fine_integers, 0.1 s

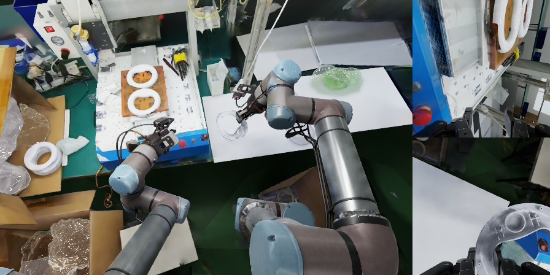R 416 -361 224, 19 24 -95, -3 97 23, 27. L 511 -97 264, 54 -71 -46, 46 -21 86, 46. Camera 93 -1 1033, 36 -22 -91, -51 -86 0
41617,-36085,22413,-86,29277,3525,2710,51078,-9714,26421,18540,8831,2551,4605

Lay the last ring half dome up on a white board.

41609,-36086,22392,-69,29285,3533,4,44393,-17585,25353,18638,4320,2998,4601
